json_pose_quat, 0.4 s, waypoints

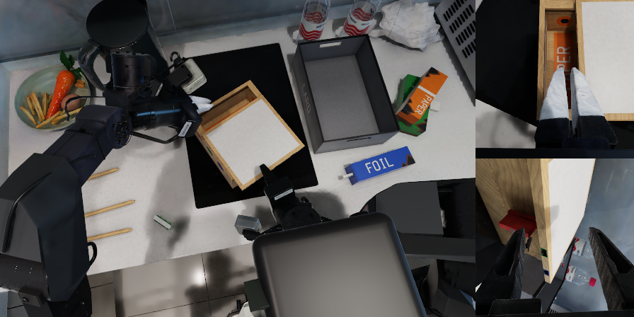R 291 -59 129, 90 15 -42, 40 14 91, 47. L 461 32 178, 26 -71 -65, -94 -35 1, 0. Camera 162 40 743, 29 -7 -96, -24 -97 0
{"right": {"position": [0.291, -0.059, 0.129], "rotation": [0.364, 0.520, 0.662, 0.398], "gripper": 0.047}, "left": {"position": [0.461, 0.032, 0.178], "rotation": [0.242, 0.746, -0.517, 0.343], "gripper": 0.000}}

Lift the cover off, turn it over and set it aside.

{"right": {"position": [0.320, -0.058, 0.115], "rotation": [0.359, 0.511, 0.669, 0.404], "gripper": 0.046}}
